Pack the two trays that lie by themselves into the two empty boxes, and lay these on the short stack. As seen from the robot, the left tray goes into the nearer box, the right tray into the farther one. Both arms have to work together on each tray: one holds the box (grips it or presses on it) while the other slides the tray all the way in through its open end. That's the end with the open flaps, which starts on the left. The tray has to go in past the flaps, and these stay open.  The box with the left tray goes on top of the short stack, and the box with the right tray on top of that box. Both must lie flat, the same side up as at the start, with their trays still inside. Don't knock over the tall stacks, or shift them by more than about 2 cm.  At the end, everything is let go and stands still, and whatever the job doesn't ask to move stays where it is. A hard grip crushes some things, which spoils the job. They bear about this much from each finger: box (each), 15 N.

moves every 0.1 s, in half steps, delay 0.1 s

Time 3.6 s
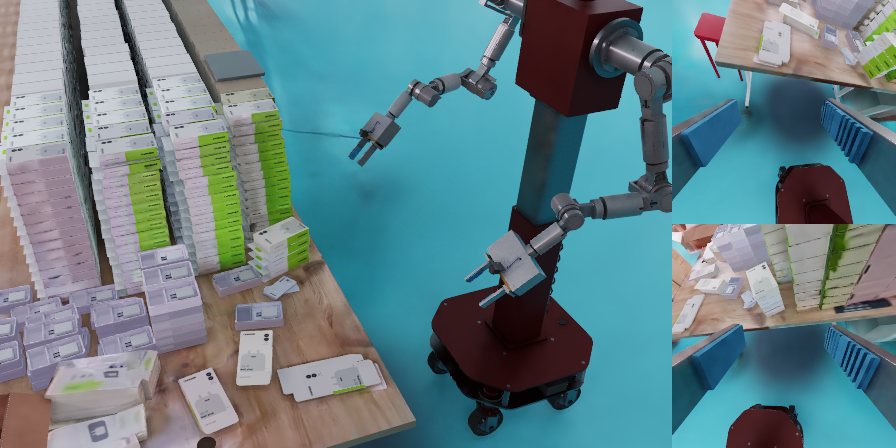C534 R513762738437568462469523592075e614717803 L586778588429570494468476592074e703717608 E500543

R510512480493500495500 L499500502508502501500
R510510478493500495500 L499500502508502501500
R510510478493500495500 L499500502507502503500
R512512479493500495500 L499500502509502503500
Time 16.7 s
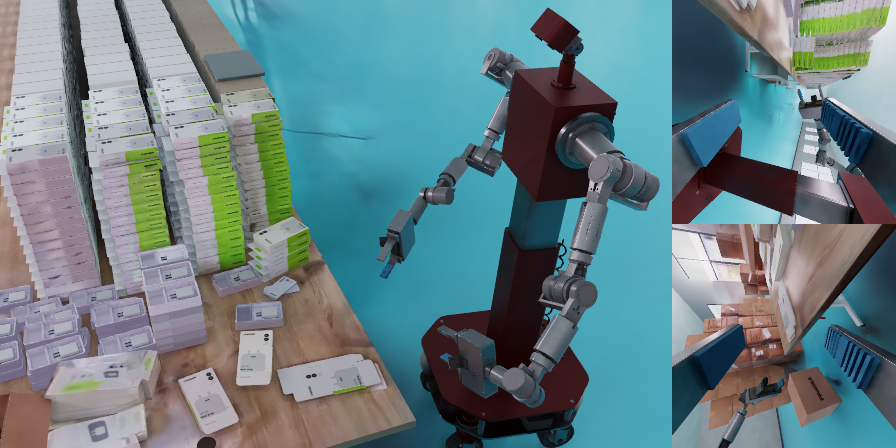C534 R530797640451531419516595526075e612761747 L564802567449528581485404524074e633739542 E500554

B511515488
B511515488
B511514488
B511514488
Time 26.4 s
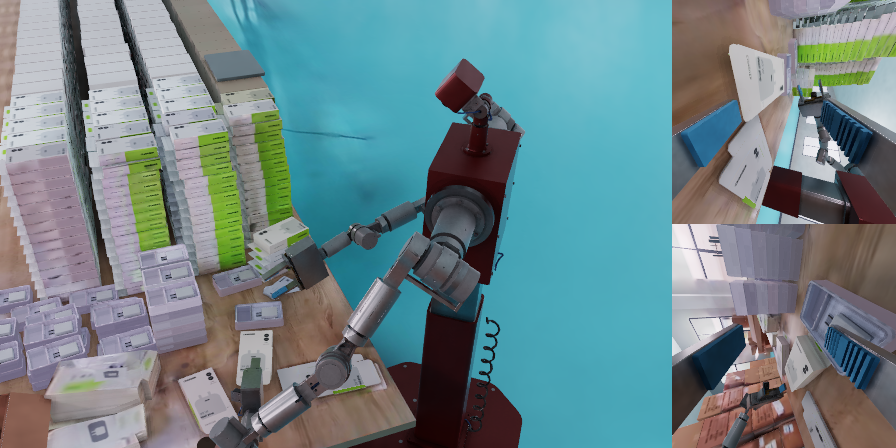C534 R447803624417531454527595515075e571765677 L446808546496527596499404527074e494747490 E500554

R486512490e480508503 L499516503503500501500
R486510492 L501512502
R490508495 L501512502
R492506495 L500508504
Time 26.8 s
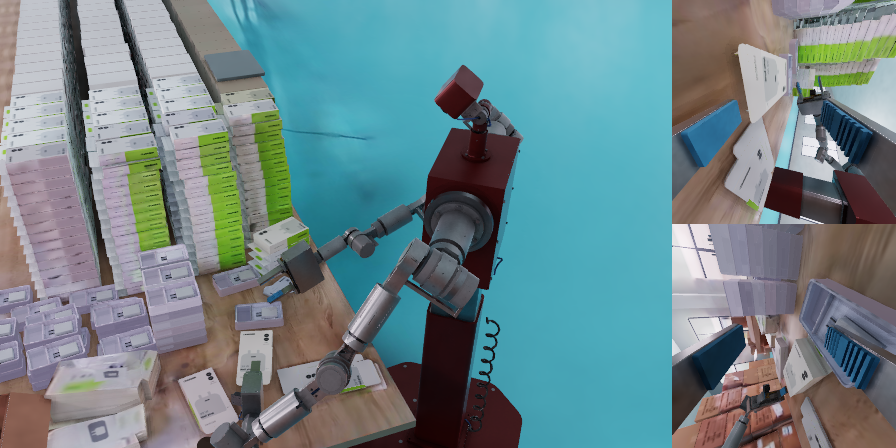C534 R444805622417531454527595515075e567765676 L446810546495525597499403525074e494750490 E500554

R491506493 L500510504502500499500
R492506495e488512502 L500508504
R492510496e486502503 L500510504503500501500
R492506496 L500506504
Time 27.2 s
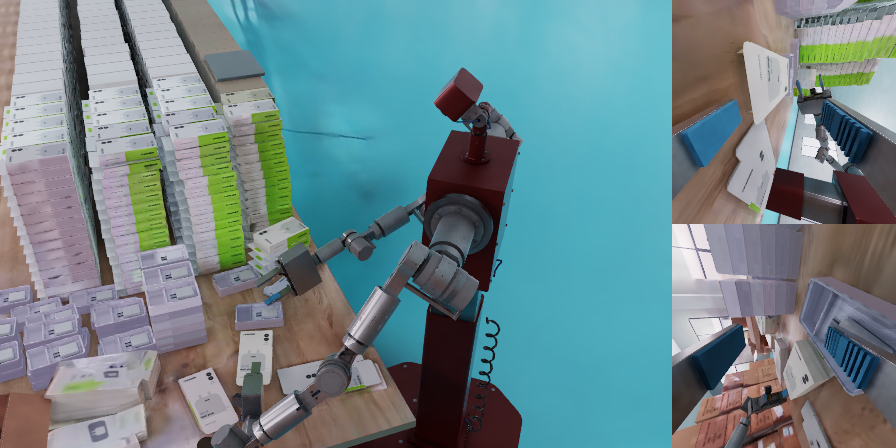C534 R442806621417531454527595515075e565765675 L446812547495525597499403525074e494752490 E500554

R492506495 L501506504
R494504496e487500505 L501506502
R495502498e490502508 L499506503
R495504498e488498509 L499504503
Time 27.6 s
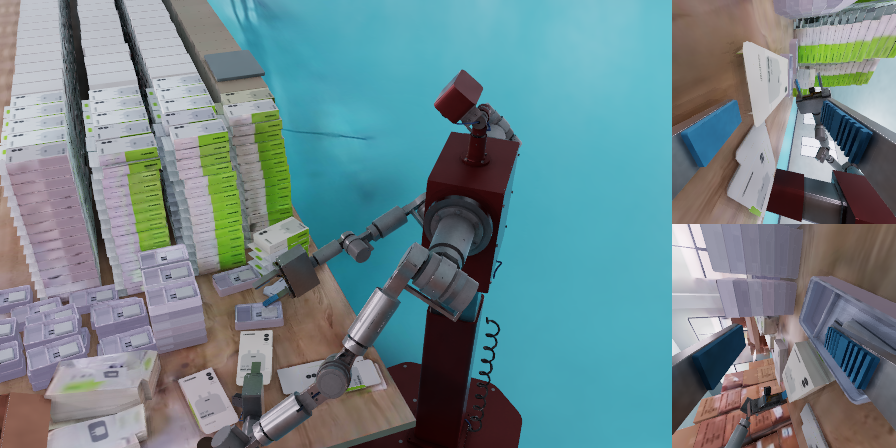C534 R441807620417531454527595515075e563764674 L446812548495524597499403524074e494754491 E500554

R495504498e488496507
R495504498
R494504496
R494504496
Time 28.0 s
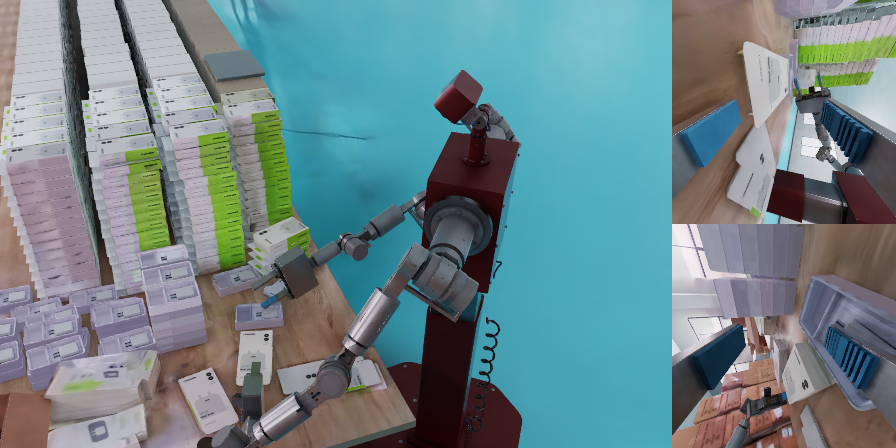C534 R440808620417531454527595515075e561762674 L446813548495524597499403524074e494754491 E500554

R495504498e489496504
R495504498e490496502
R495504498
R497504497
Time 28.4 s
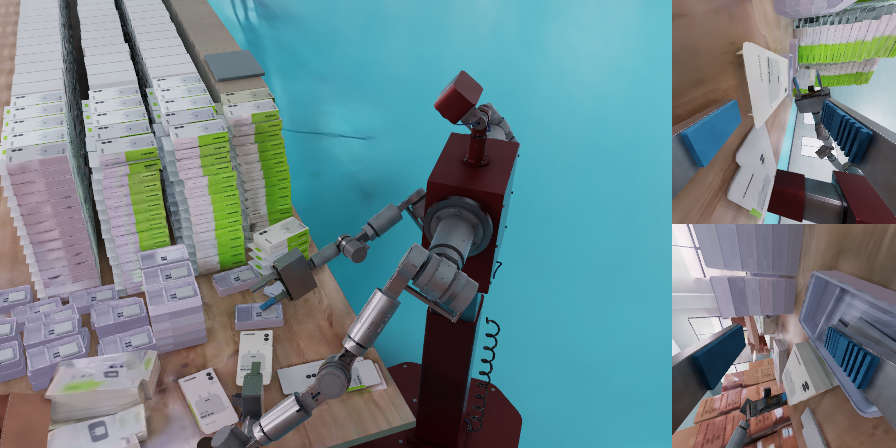C534 R439809618417531454527595515075e558760674 L446813548495524597500403524074e494754491 E500554

hold
hold
hold
hold
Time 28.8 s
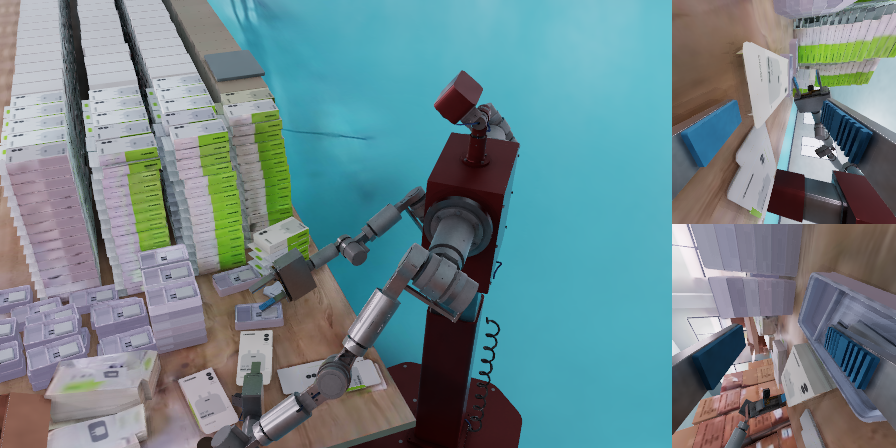C534 R439809619417531454527595515075e557758673 L446813548495524597500403524074e494754491 E500554

R494506496 L500504511
R489510493 L499508522504500500500
R492510495 L500508517
R495510498 L500508517
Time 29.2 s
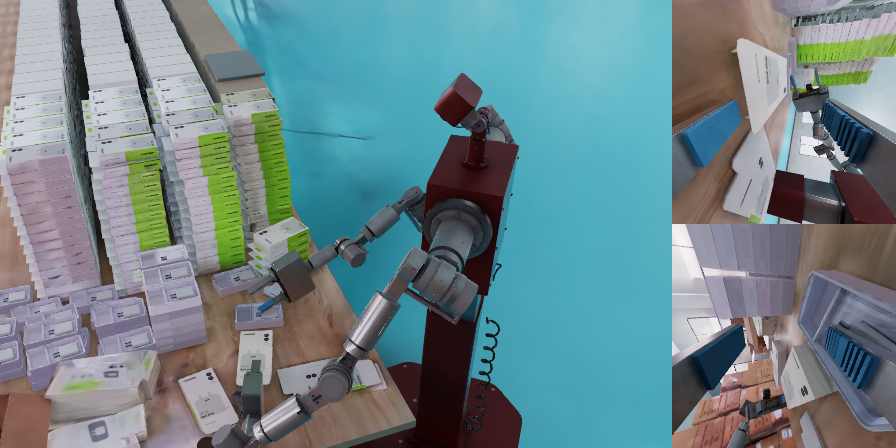C534 R437811618417531454528595515075e555758672 L446813551496522598500402522074e496758491 E500554

R497510499 L502506523
R498510501 L502508523
R508508505500498500500 L499504522
R521508509 L499504520
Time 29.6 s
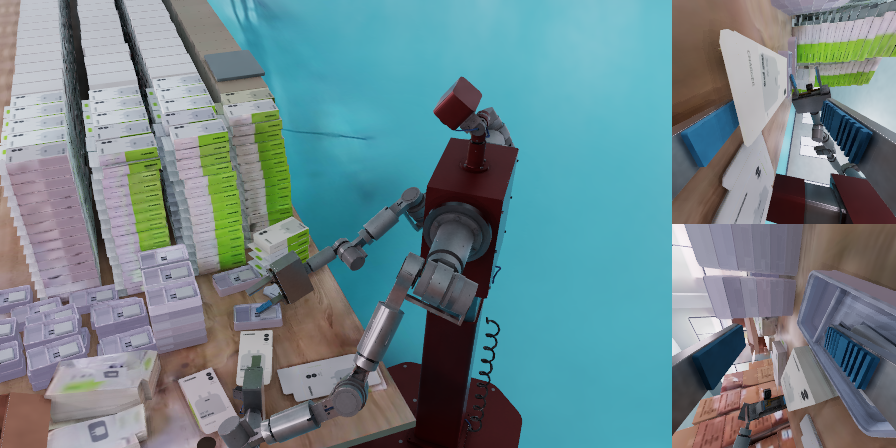C534 R437811617417530453526595515074e555759672 L445814555495522597500402522074e502765488 E500554

R525506514e528526530 L499502520e496494517
R524508512e529522515 L500502517e497494516
R524504508499498498500 L500496517
R529504508 L500500517
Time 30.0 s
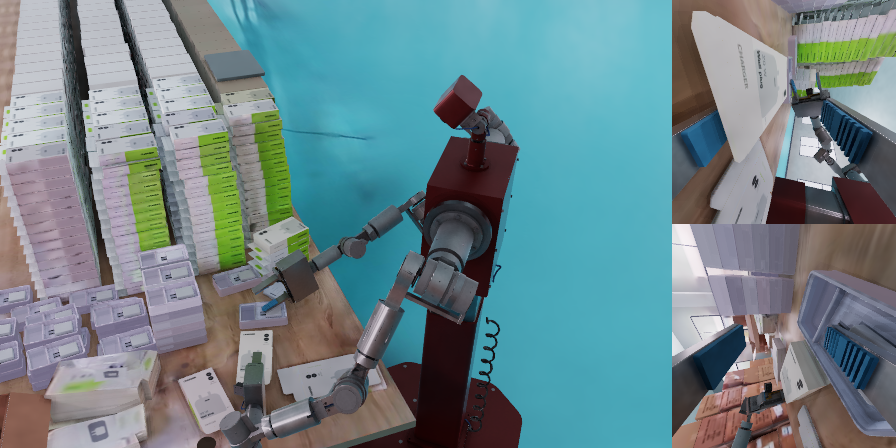C534 R441811619417529452525596515074e560765677 L445814559495522597500402522074e502765490 E500554

R529504508e553542482 L500500517
R526506505 L499500515
R526504505 L500500513
R529504504 L500500513
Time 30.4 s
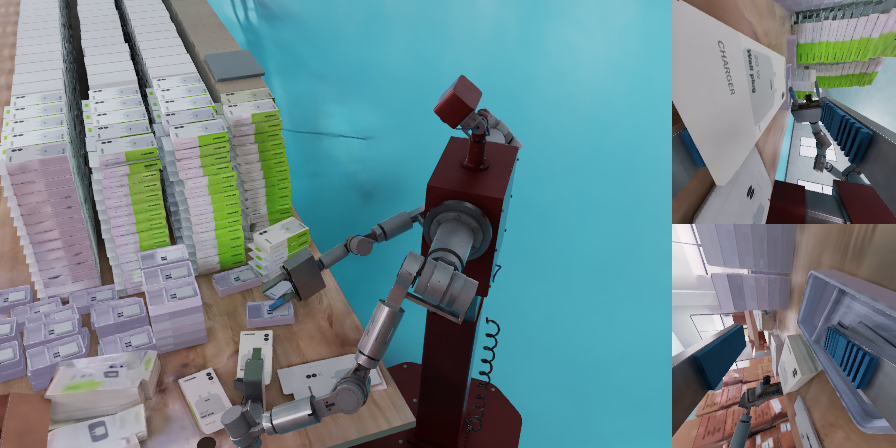C534 R446811621417529452525596515074e569773675 L445814563495522597500402522074e503766491 E500554

R529504504 L500500513
R523504504499498498500e521514516 L500500511
R525504504e518512519 L499500509
R527504505 L498498507
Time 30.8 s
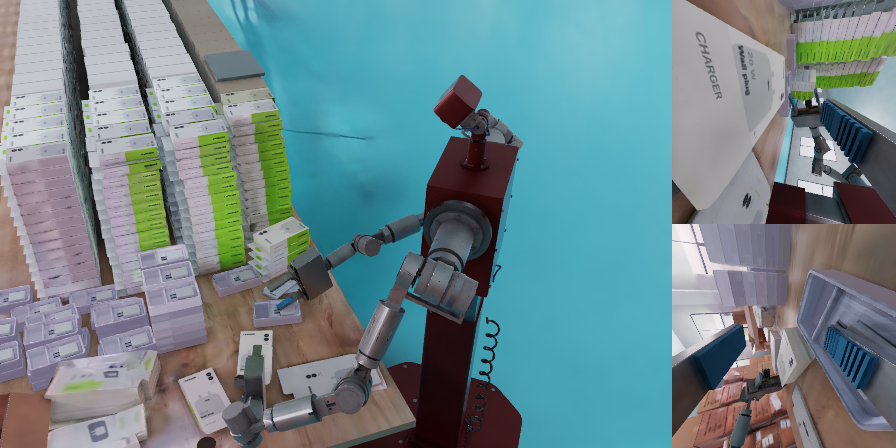C534 R452811621418529451525596515074e576777676 L445815565495522597500402522074e503767492 E500554

R529504502 L500500506
R525504504 L500500506
R527506503502498499500
R530504500e523510515
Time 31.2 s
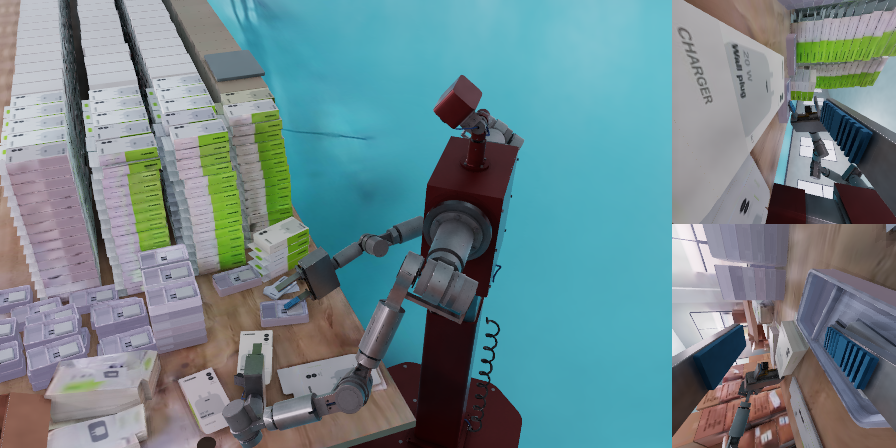C534 R457811622418529451525596515074e581780677 L445815566495522597500402522074e503767493 E500554

R530504500
R524506502
R524504502499498498500
R528502500
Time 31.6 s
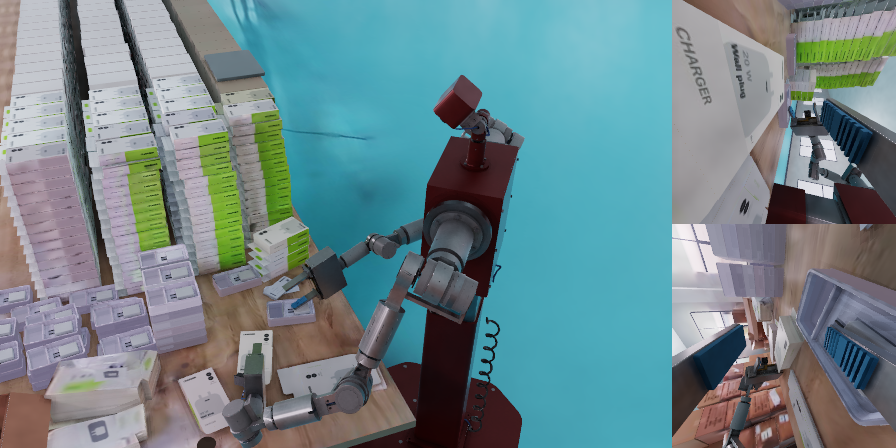C534 R462811622418529451525596515074e586782678 L445815566495522597500402522074e503767493 E500554

R528506500
R525504499
R523504500
R522504501500498500500
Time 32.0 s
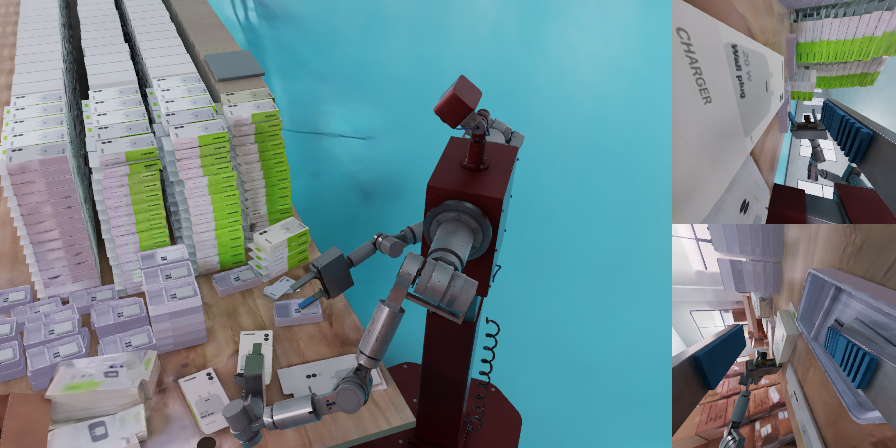C534 R468811622419529450525596515074e592783679 L445815566495522597500402522074e503767493 E500554

R520504501e513504517
R516504503
R516504503
R516504503
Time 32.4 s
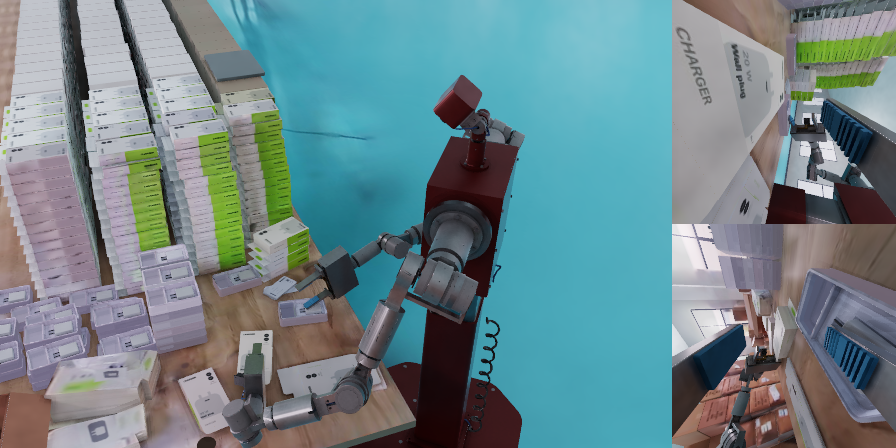C534 R472811622419529449524596515074e595784681 L445815566495522597500402522074e503767493 E500554

R511504502
R509502501
R511504502
R511504502
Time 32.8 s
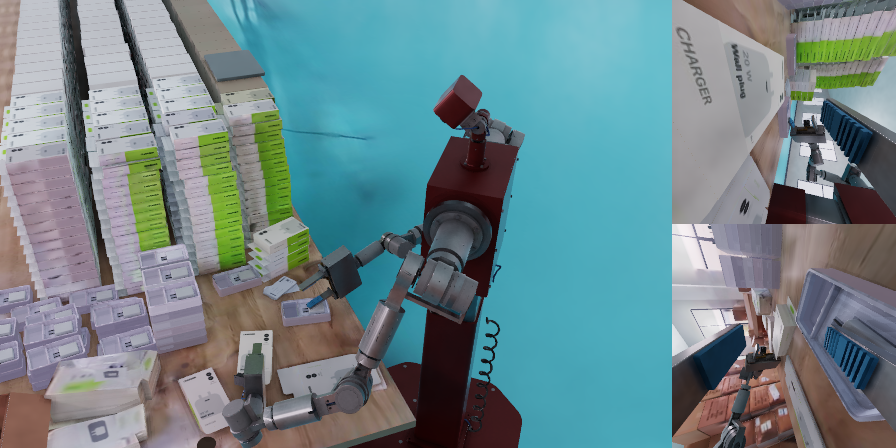C534 R474811623419529449524596515074e597785681 L445815566495522597500402522074e503767493 E500554

R510504503e501500515
R508504504e500500517
R508504504502498499500
R507502502
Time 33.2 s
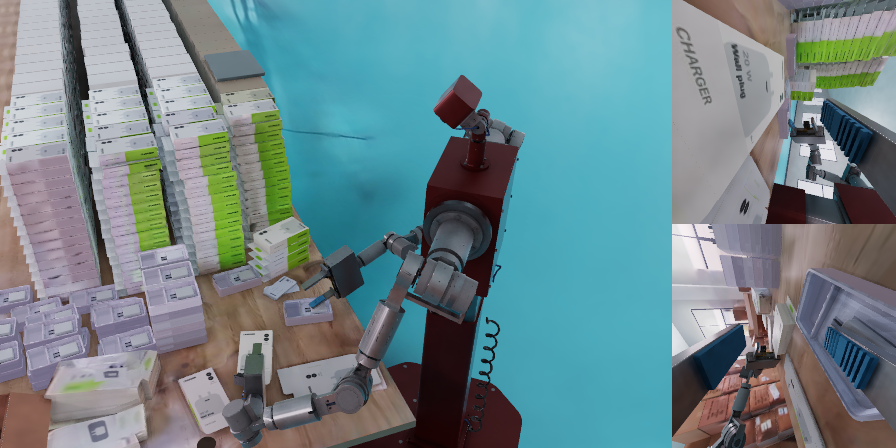C534 R475811623419529449524596515074e598785683 L445815566495522597500402522074e503767493 E500554

R509504501
R510504503
R508504504
R509504501
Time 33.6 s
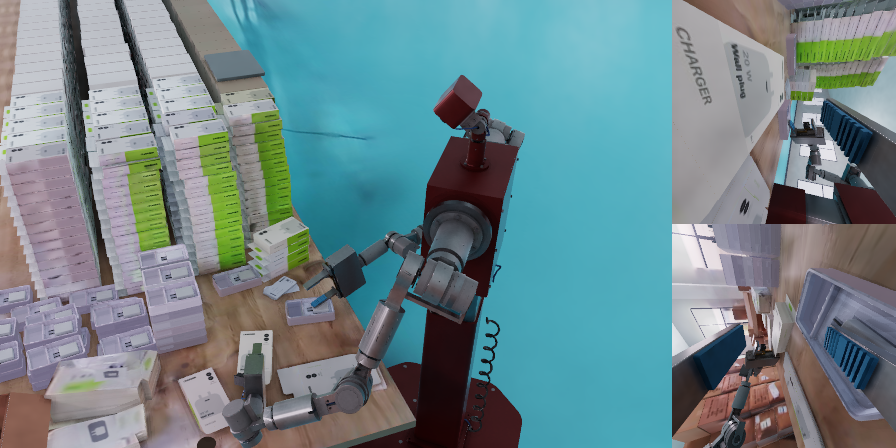C534 R477811624419529449524596515074e599785684 L445815566495522597500402522074e503767493 E500554

R509502501
R509504501
R507504502
R505504502
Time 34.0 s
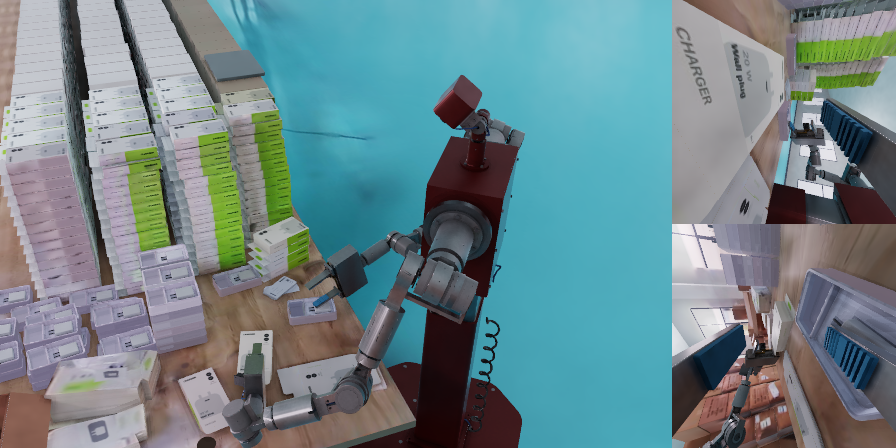C534 R478811624419529449524596516074e601786685 L445815566495522597500402522074e503767493 E500554

R503504501
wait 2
R512502504 L499494498504500500500
R524502508 L501488497508500499500
R529504508 L499486498508500499500
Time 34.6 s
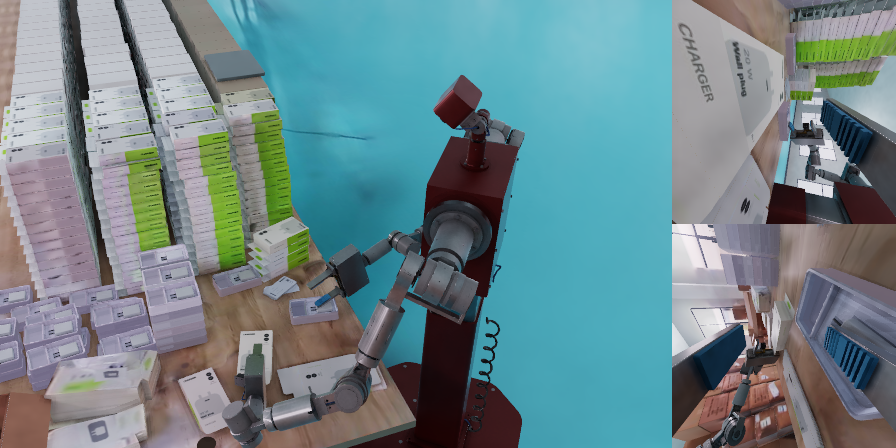C534 R480811625419529449524596515074e603786685 L445814566495520598500402520074e503767493 E500554

R524504508 L499488498509500501500
R524504508 L498490501504500500487
R527504509 L499492503500500500487
R527504509 L501494502498500501500
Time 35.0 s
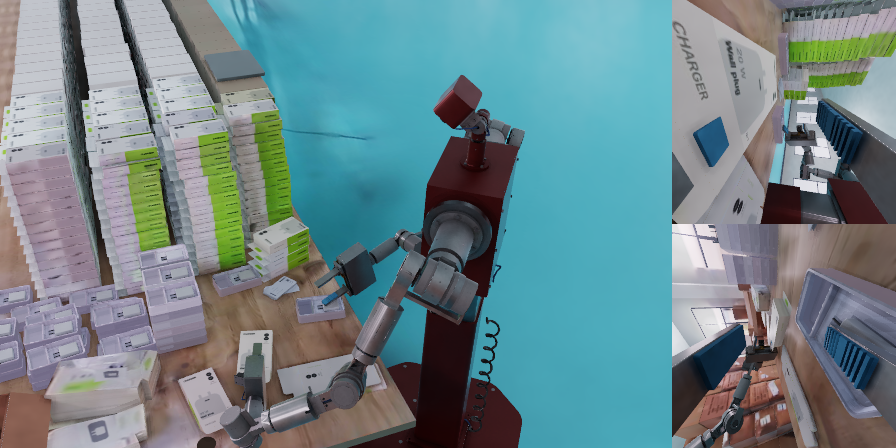C534 R485811626419529449524596516074e608786687 L445812566495516599500401516065e501766494 E500554

R524504508 L501494502
R524504508 L499494503498500501483
R529504508 L500496504496500500484
R529504508 L501498504496500500495
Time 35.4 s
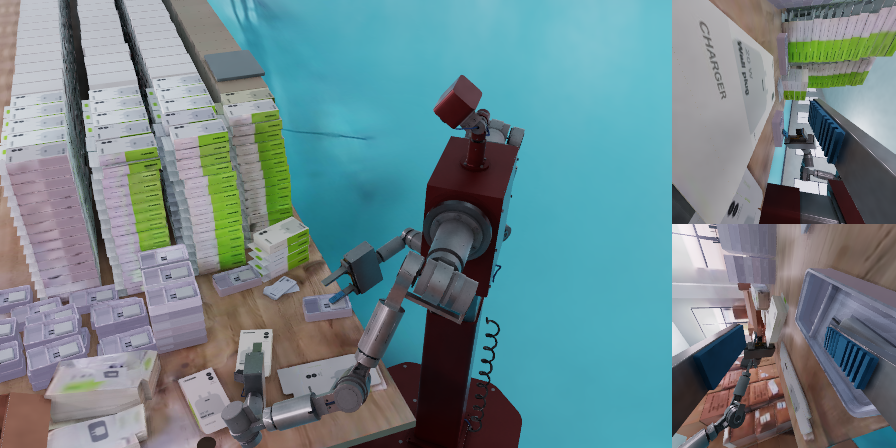C534 R491811628419529449524596515074e613786689 L445811567495517598500401517050e503767493 E500554

R524504508
R524504506 L501500502498500501481
R528504507 L501500502497500499481
R529504508 L501500502497500499493
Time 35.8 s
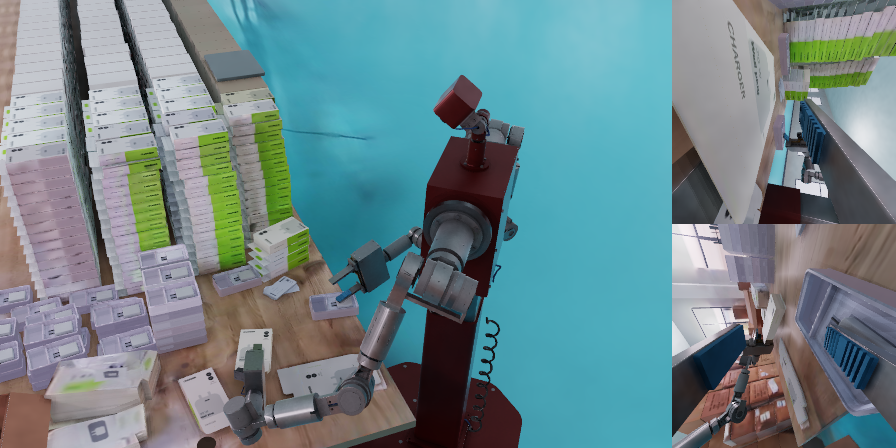C534 R496811630419529449524596515074e618786690 L445811568495519598500402519033e505768492 E500554

R526504505 L499500503
R514504503 L499504503496500501483
R504504500 L499506503496500500483
R502492499 L501502502497500499487
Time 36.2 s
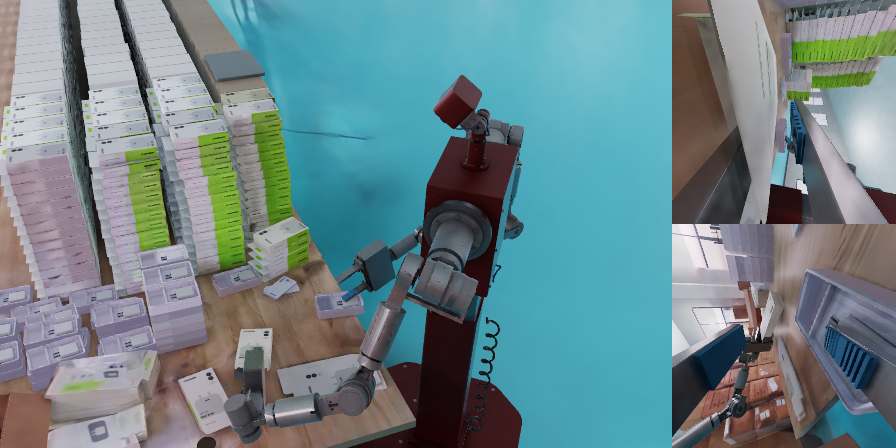C534 R500811631419529449524596515074e622785691 L445811568495521598500402521016e505768492 E500554

R502480499 L500500500498500501492
R502482499
R500480500
R500476500
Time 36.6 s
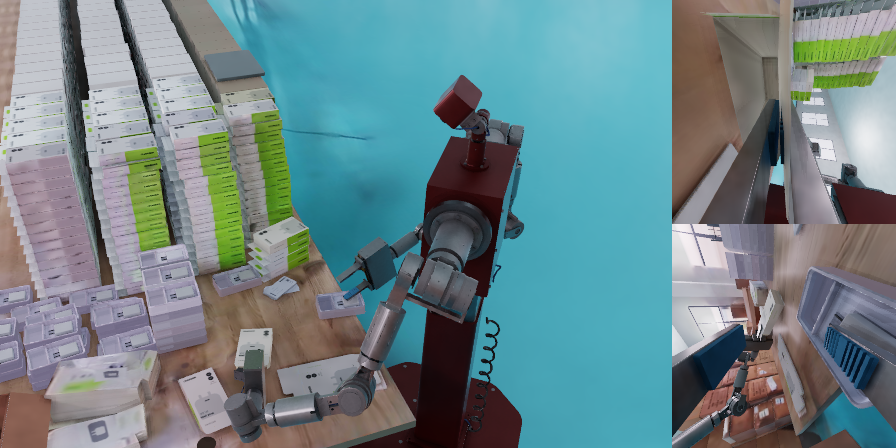C534 R501809630420530448526595517074e623785691 L445812568495522598500402522002e505768491 E500554

R500474500
R500478500
R500482500
R500490500 L501490502504500499500
